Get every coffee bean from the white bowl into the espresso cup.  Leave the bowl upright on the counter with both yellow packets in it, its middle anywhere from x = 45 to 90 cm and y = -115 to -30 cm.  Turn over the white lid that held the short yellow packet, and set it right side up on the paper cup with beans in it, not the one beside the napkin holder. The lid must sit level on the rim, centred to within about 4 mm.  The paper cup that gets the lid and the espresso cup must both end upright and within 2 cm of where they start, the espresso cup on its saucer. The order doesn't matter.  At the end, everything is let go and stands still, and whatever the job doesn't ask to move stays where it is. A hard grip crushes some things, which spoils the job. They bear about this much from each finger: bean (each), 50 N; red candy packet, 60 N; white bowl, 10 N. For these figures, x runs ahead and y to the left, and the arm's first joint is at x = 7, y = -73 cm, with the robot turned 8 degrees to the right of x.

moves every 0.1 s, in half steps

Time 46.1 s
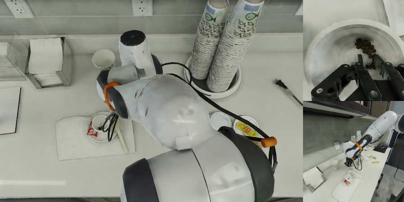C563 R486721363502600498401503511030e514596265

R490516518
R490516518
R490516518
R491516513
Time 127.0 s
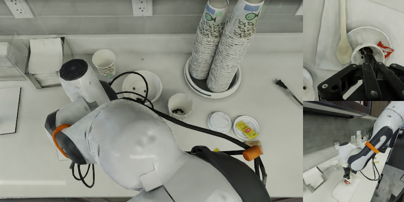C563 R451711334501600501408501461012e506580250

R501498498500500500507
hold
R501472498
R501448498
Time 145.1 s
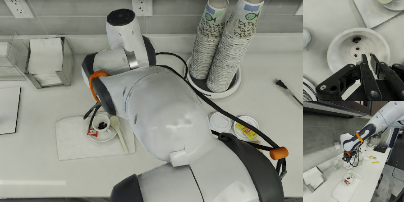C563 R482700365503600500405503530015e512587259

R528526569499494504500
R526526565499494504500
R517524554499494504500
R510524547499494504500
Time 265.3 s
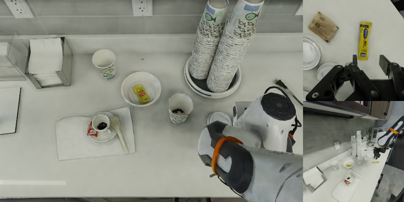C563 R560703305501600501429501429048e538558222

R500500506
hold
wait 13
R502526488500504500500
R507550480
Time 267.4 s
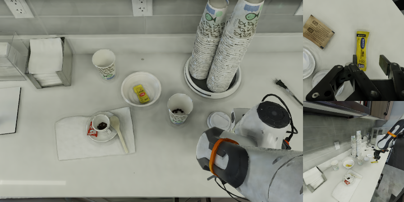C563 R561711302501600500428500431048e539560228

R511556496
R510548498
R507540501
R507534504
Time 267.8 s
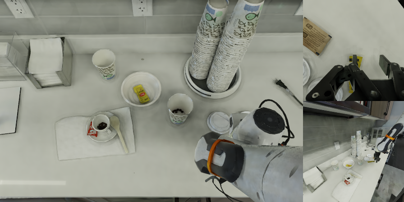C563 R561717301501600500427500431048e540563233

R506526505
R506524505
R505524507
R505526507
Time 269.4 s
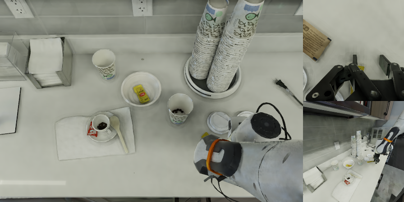C563 R562723302501600501428501431048e541566238

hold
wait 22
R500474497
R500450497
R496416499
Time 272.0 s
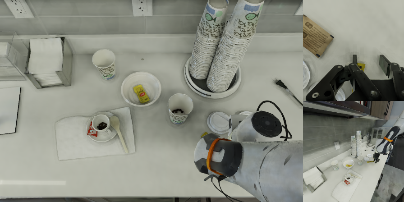C563 R562721304501600502428502431048e541565236

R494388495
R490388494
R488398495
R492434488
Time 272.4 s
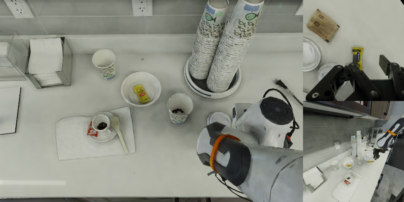C563 R560705306500600503428502430048e538559225

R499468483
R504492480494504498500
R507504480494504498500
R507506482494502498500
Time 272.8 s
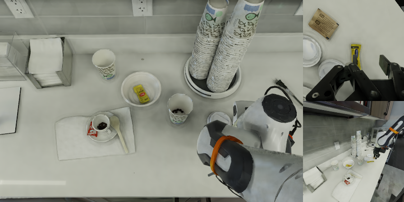C563 R559703306500600503428502431048e537558222

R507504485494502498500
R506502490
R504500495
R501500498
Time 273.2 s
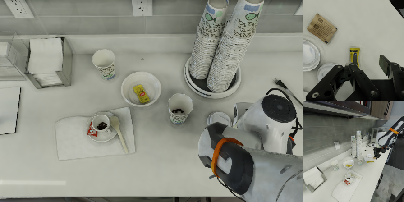C563 R560703304500600501427501431048e538558222

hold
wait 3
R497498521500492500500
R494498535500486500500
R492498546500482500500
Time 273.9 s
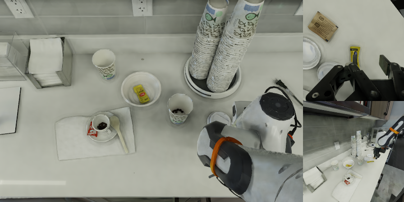C563 R559702305501600501429502430048e537558222

R492502543500484500500
R496510541500484500490
R496514539499484502490
R496516536499484502493
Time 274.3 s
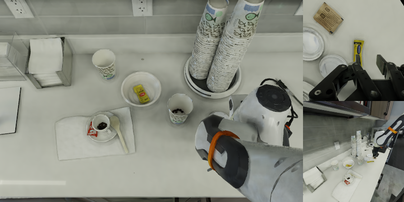C563 R559701309501600502432502426038e537558223

R496516536499484502500
R494516535499486502500
R494516535499486502500
R494514532499486502500
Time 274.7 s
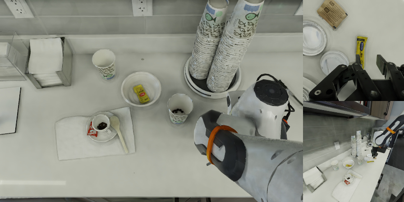C563 R558701313502600502435502424038e537559226

R496514526499488502500
R497514521499490502500
R499514517499492502500
R498514514499492502500
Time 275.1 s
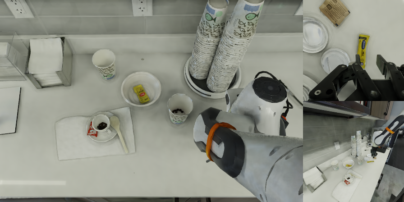C563 R558701314502600502437502423038e537560227

R497514513499492502500
R497514513499492502500
R498514512
R501510508
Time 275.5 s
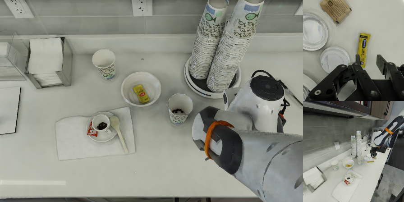C563 R557702315502600501439502421038e537560228

R503506505
hold
hold
R498496499
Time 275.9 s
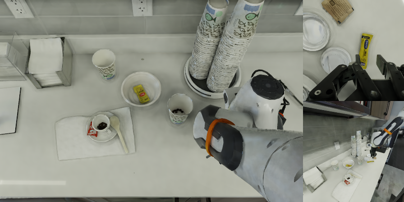C563 R558703316501600501440502420038e538561230

R497496497
R495496496
R495496496
R497496497
R497496497
R497496497
R498496496
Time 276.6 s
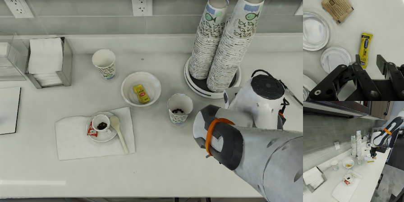C563 R558703316501600501439501420038e538561230

R498496496
R498496496
R498498496
R498498496
R498500496
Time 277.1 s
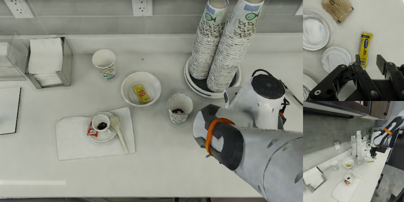C563 R558703316501600501439502421038e538561229

R498500496
R498502496
hold
hold
R500528497502512501506
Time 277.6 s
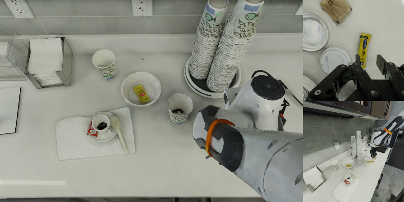C563 R558703315501600501439501421039e538561229

R500554494502522501506
R503554497501522498500
R505568504503520497500
R507572511503516497500
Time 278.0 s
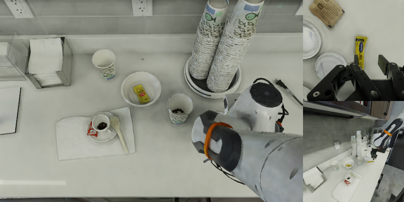C563 R557708312499600500434500425044e538562231

R507572514503514497500
R507566516503512497500
R507558516503508497500
R506550521503508497500
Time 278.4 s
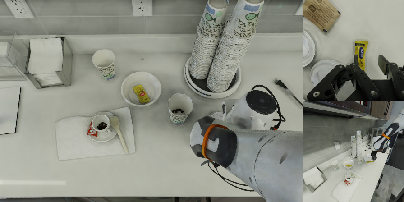C563 R557715311500600499432499427044e539565236

R506544521504506498500
R506534524504506498500
R505534525504506498500
R505534525504504498500
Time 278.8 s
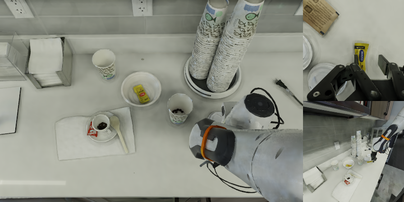C563 R557718311499600499431499428044e539566238

R505536525504504498500
R505538525504504498500
R508532525504504498500
R508528525
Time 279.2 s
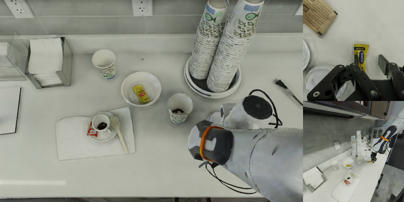C563 R557720311499600500431499428044e539567240

R509522526
R506520526
R508518525
R508520525
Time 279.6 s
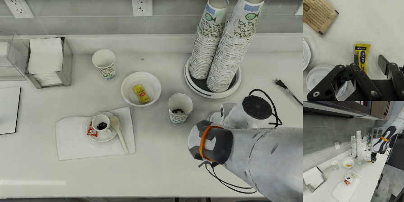C563 R557721312500600500431500428044e540568240

R506518521
R505516515
R502510510
R502502504
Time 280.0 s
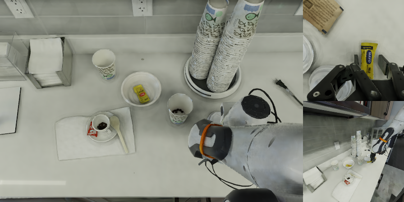C563 R558723314500600501430501429044e540569243

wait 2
R498498496
R498498496
R498498496
R498498496
R498498496
R498498496
R498498496
R498498496
R498498496
R498498496
R498498496
R498498496
R498498496
R498498496498500499460
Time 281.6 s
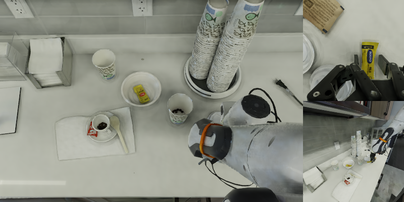C563 R558723315500600502429501429043e540570243

R498498496498500499460
R501500496498500499460
R504500498498500499468
R506502500500500500477
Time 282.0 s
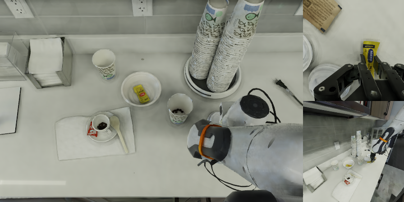C563 R557723314500600501429501429021e540569243

R506502500500500500479
R506502500500500500479
R506502500500500500479
R506502500
R506502500
R506502500
R506502500
R506502500
R506502500
R506502500
R506502500
R506502500
R506502500
hold
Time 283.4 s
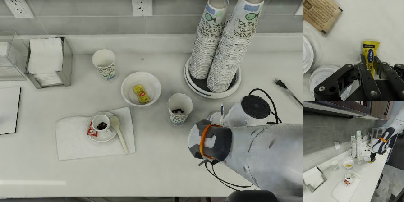C563 R558723314500600501429501430020e540569242

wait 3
R497476503
R497450503
R489404507
R479360509
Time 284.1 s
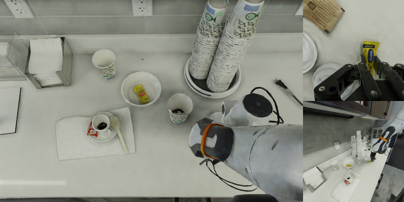C563 R558719315500600502429501430020e540567240

R452360504498500499490
R427378496498504499490
R408408488498508499490
R425444481497508497490
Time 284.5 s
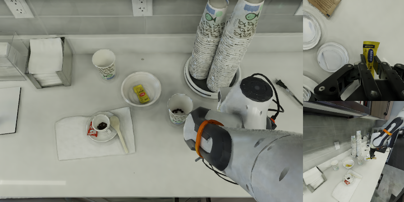C563 R550704317500600503429502430020e536561230

R421466475496508499490
R417478474496508499490
R406482475497510497490
R417482480497508497490
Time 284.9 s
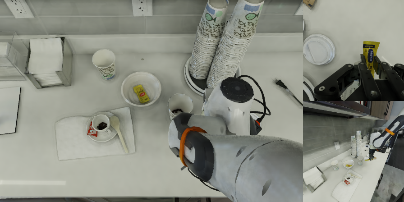C563 R538703315500600502427501432020e533560227

R413478481498508499490
R412478483500510497490
R405478482500510497490
R419478484500508497490
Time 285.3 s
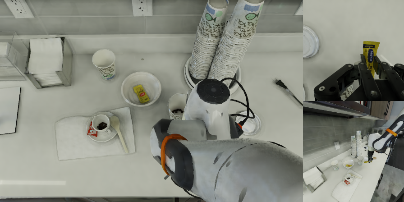C563 R526703314500600501425500434020e530559227

R414478487500510497490
R413478491500510497490
R406478493501512496490
R422480496503510497490
